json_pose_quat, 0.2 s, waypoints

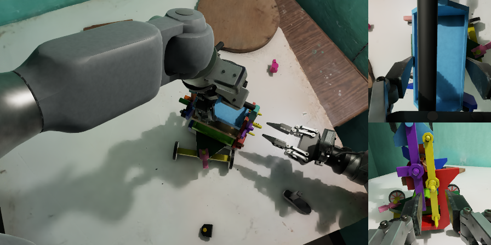R 458 -53 122, 36 93 -4, 93 -36 0, 32. L 484 73 200, 7 -31 -95, -90 39 -19, 65. Camera 183 140 922, 33 2 -94, 6 -100 0
{"right": {"position": [0.458, -0.053, 0.122], "rotation": [0.392, -0.594, -0.408, -0.572], "gripper": 0.032}, "left": {"position": [0.484, 0.073, 0.200], "rotation": [0.055, 0.533, -0.831, 0.150], "gripper": 0.065}}

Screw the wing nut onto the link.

{"right": {"position": [0.451, -0.079, 0.121], "rotation": [0.372, -0.608, -0.436, -0.549], "gripper": 0.062}, "left": {"gripper": 0.024}}
